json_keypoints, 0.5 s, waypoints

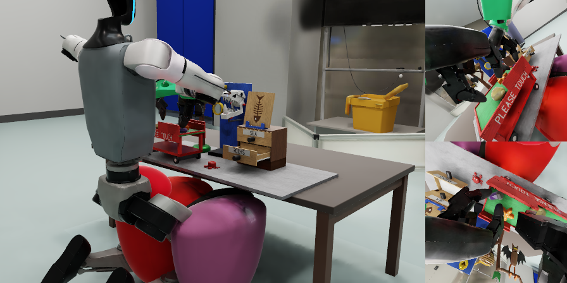R 274 89 137, -9 -3 -100, 49 87 -7, 27, tips 4 69 132, 1 105 126, -42 41 60. L 245 192 158, 49 7 -87, -15 99 0, 51, tips 1 -54 132, -3 -115 128, -42 -40 59. Camera -521 -933 352, 66 72 -20, 74 -67 0
{"right": {"points": [284.5, 92.1, 256.1, 262.6, 68.2, 138.2, 285.6, 108.8, 135.0], "thumb": [4.0, 68.7, 132.2], "index": [1.3, 105.1, 125.7], "middle": [-42.2, 41.3, 59.7]}, "left": {"points": [185.4, 183.7, 262.0, 239.4, 227.5, 158.0, 249.7, 157.4, 158.0], "thumb": [0.7, -54.2, 132.1], "index": [-2.7, -115.1, 127.8], "middle": [-42.3, -40.4, 59.0]}}

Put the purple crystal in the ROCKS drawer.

{"right": {"points": [281.8, 92.7, 240.9, 262.4, 69.2, 122.9, 283.2, 106.4, 119.8]}, "left": {"points": [185.3, 183.7, 262.0, 238.9, 230.6, 158.0, 250.1, 154.2, 158.0], "thumb": [0.8, -54.6, 132.1], "index": [-2.5, -114.3, 127.7]}}
